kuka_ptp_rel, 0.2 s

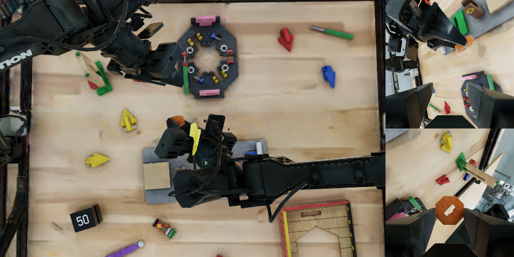R joints 8 115 79 -11 43 98, 51 50 134, 61 58 -55, 2 68 74, 36. L joints 34 102 82 -47 43 -44, 127 62 194, -40 -62 -67, 18 66 -73, 50. Camera 3 -4 870, 5 3 -100, 0 -100 -3

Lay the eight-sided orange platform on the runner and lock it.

R: PTP_REL {A1 -0.45, A2 -0.39, A3 -1.55, A4 1.50, A5 2.59, A6 -0.69}
R: GRIP(0.0)
L: PTP_REL {A1 0.56, A2 2.25, A3 1.77, A4 -0.93, A5 1.02, A6 -0.98}
L: GRIP(48.9)
